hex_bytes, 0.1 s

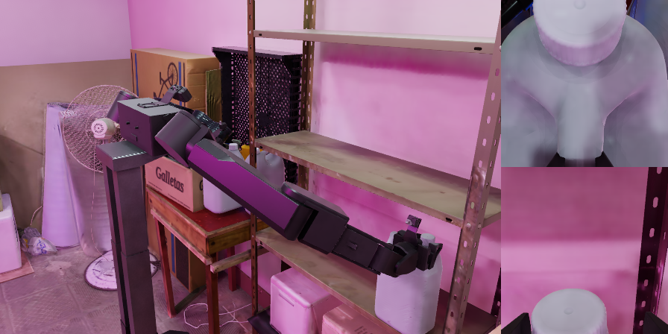R 488 592 1024, 81 1 58, 58 0 -81, 61. L -129 582 1745, 49 79 37, 61 -1 -79, 13. Camera 848, 0 34 94, 100 0 0

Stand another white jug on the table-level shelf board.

8057EE77780D7F37FE5917C182D7A67B67DA863FFF
